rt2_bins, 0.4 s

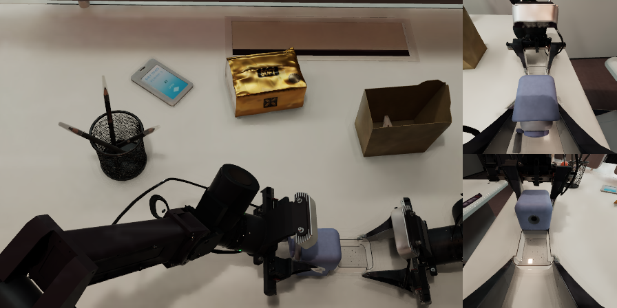R 338 -233 19, -7 91 -42, 100 7 -2, 55. L 331 -130 52, 2 -88 -48, -100 -3 2, 57. Camera 27 4 866, 50 0 -87, 5 -100 3

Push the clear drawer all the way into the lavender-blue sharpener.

0 127 133 130 128 128 128 126 128 128 128 128 128 128 124
